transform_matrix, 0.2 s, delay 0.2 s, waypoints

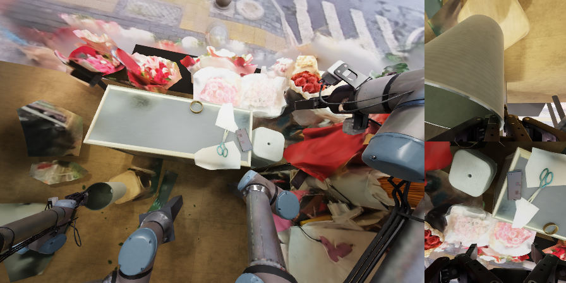R 369 -367 410, 46 -1 -89, 0 100 -1, 87. L 274 774 -198, 63 -42 -65, 51 86 -5, 7. Camera 205 46 773, 24 -16 -96, -22 -97 11
right matrix: -0.888 0.003 0.460 0.369 -0.002 1.000 -0.009 -0.367 -0.460 -0.009 -0.888 0.410; gripper: 0.087
left matrix: -0.583 0.507 0.635 0.274 0.296 0.860 -0.415 0.774 -0.756 -0.054 -0.652 -0.198; gripper: 0.007

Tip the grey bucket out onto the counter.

left matrix: -0.608 0.373 0.700 0.295 0.242 0.928 -0.284 0.779 -0.756 -0.003 -0.655 -0.028; gripper: 0.000
